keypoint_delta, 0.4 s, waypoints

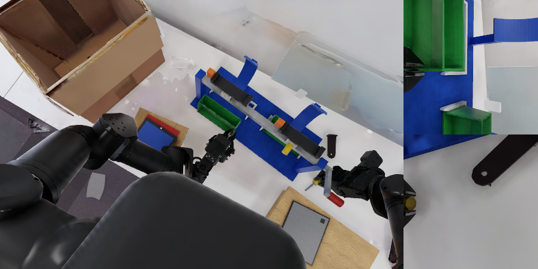R 427 946 23, -19 98 6, 62 16 -77, 17. L 108 920 189, 55 46 70, 79 -1 -62, 3. Camera 966, 0 98 20, 100 0 0

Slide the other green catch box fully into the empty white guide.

R500500499512503488491497513 L516499518495500504502500498
